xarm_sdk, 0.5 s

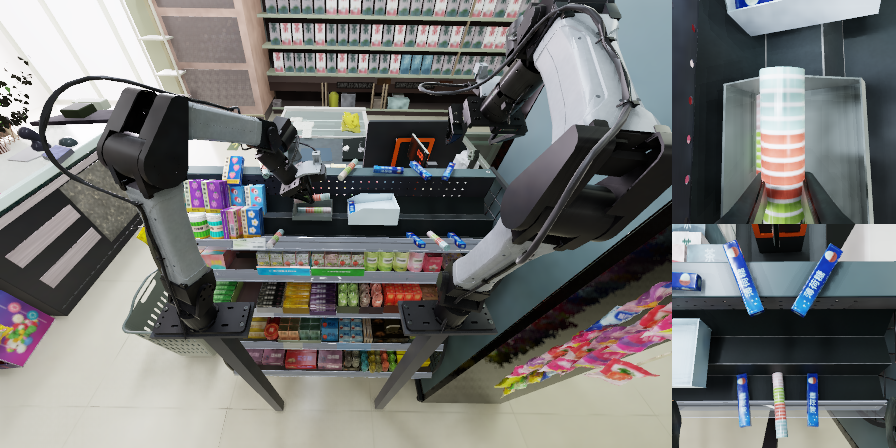R 275 -328 311, 48 -1 -88, -1 -100 0, 98. L 319 50 107, 6 -55 -84, -100 3 -9, 17. Camera -246 -11 559, 71 -2 -71, -2 -100 1
right.set_servo_cartesian([274.7, -328.0, 311.2, 179.8, -28.6, -0.7])
right.set_gripper_position(850)
left.set_servo_cartesian([318.8, 49.5, 107.0, -174.1, -32.9, -94.9])
left.set_gripper_position(150)

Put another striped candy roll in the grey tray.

right.set_servo_cartesian([274.6, -327.9, 311.3, 179.8, -28.6, -0.8])
left.set_servo_cartesian([315.6, 52.1, 70.4, -175.1, -33.2, -94.7])
left.set_gripper_position(32)
